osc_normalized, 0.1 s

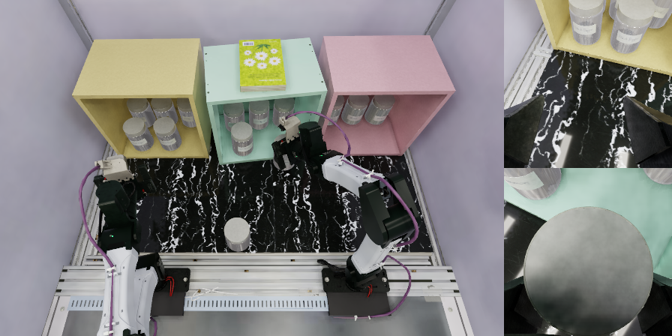R 415 -105 96, 65 46 -60, 57 -82 -1, 81. L 266 375 193, 93 24 -27, 25 -97 -1, 86. Camera -144 4 974, 49 1 -87, 0 -100 -1

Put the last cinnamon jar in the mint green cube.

[0.015, 0.002, -0.010, -0.001, 0.002, -0.005, -0.14, 0.000, 0.000, 0.000, 0.000, 0.000, 0.000, -1.00]
